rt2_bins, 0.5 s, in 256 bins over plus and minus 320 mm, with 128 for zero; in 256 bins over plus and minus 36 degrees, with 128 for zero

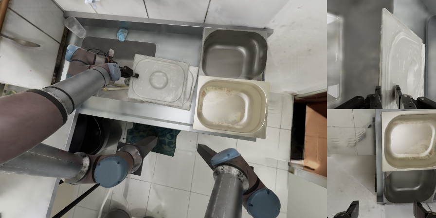R 378 -346 418, 47 3 -88, 0 100 3, 88. L 464 331 47, 0 -76 -65, 1 -65 76, 27. Camera 232 66 752, 10 10 -99, 16 -98 -9

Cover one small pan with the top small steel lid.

0 128 128 128 128 128 128 0 128 122 167 127 128 129 255
